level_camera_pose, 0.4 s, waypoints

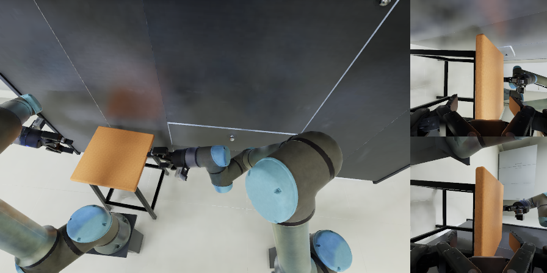R -192 799 398, -89 42 15, -42 -91 7, 88. L -540 798 452, 91 42 -4, 42 -91 -7, 88. Camera 1160, 2 84 54, 100 -3 0
R452700349411542515458409507088 L365700363591542496542409493088

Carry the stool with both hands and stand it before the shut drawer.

R447702350411542515458409507088 L370702363590542491541409493088
